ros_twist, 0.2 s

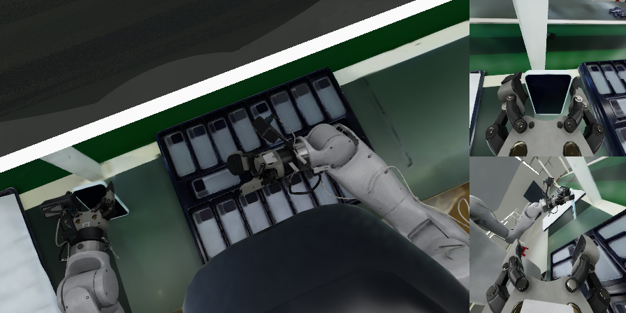R 333 -37 217, 5 100 6, 72 0 -70, 104. L 448 288 154, 91 -15 -38, -13 -99 9, 87. Camera 191 18 1015, 23 -9 -97, -39 -92 0

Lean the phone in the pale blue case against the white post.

right_twist: {linear: {x: 0.000, y: 0.000, z: 0.000}, angular: {x: 0.02, y: -0.01, z: -0.01}}
right_gripper: {position: 0.104}
left_twist: {linear: {x: 0.038, y: 0.062, z: -0.030}, angular: {x: 0.30, y: -0.08, z: 0.45}}
left_gripper: {position: 0.062}
